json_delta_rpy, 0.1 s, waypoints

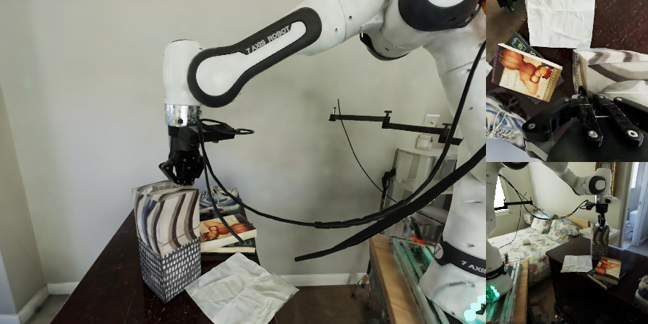R 650 123 242, 1 0 -100, 32 95 0, 10. Camera 327 574 477, 34 -90 -27, -93 -36 5

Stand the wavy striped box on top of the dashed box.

{"arm": {"position": {"x": -1.2, "y": -1.0, "z": -0.3}, "rotation": {"roll": 0.1, "pitch": 0.5, "yaw": 0.0}, "grip": 0.54}}
